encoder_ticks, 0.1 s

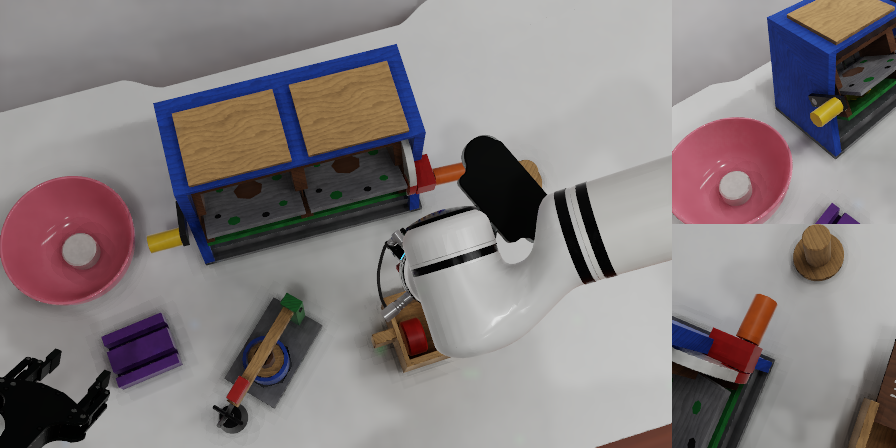R joints 84 94 19 84 72 -69 -23, 344 -77 126, 22 -10 -97, -91 -39 -16, 39. L joints -54 -46 28 -103 92 34 0, 338 272 170, 52 -43 -74, -64 -77 0, 47. Camera 179 64 947, 28 -9 -96, -30 -95 0
3009,3114,2263,3002,2869,1261,1791,39,1429,1529,2366,881,3098,2439,2049,47

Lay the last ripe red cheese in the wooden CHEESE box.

2913,3073,2294,2998,2924,1306,1813,27,1429,1529,2366,881,3098,2439,2049,47
